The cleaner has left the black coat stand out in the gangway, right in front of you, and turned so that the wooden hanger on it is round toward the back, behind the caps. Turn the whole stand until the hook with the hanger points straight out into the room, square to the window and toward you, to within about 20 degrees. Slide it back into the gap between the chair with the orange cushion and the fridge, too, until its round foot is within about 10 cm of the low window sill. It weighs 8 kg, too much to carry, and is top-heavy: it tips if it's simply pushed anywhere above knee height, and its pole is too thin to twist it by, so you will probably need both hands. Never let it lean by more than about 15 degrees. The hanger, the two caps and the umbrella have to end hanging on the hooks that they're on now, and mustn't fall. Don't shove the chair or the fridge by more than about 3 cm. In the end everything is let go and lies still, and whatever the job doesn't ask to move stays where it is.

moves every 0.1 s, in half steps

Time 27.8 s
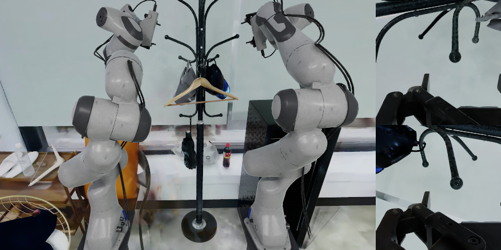C528 R568541563450530582469406515088e588569403 L465541561547529583469594484087e448578403

hold
hold
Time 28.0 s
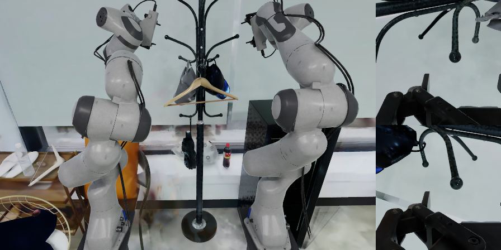C528 R568541563450530582469406515088e588569403 L465541561547529583469594484087e448578403

hold
hold
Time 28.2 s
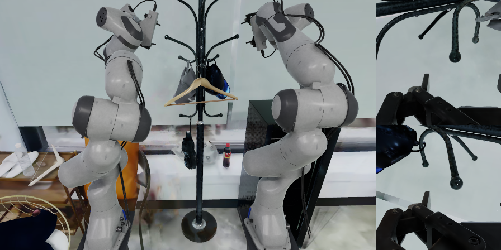C528 R568541563450530582469406515088e588569403 L465541561547529583469594484087e448578403

done
